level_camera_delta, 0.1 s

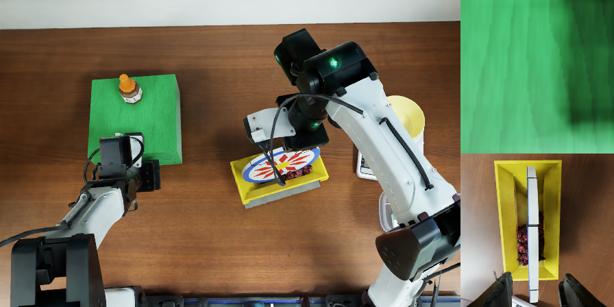R 104 685 285, -17 99 -2, -26 -3 97, 30. L -231 880 287, -3 88 47, 100 0 7, 75. Camera 906, -1 94 35, 100 1 0

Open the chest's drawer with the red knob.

R500500500500500500499 L500500500500500500461
